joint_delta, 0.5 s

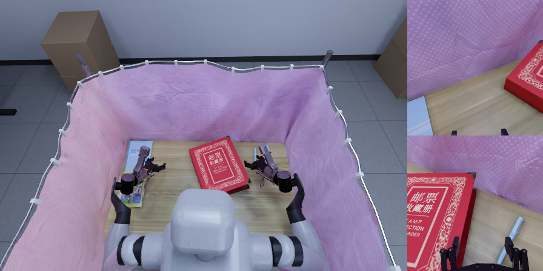R joints -3 37 -2 -109 29 42 19, 494 -235 121, 74 41 -54, 46 -89 -4, 71. L joints 5 30 -7 -106 -13 43 -32, 490 275 108, 75 -36 -56, -44 -90 0, 71. Camera -123 -12 1240, 57 3 -82, 1 -100 -3

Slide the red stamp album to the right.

R749544318913433184840500 L357484664721536318411500
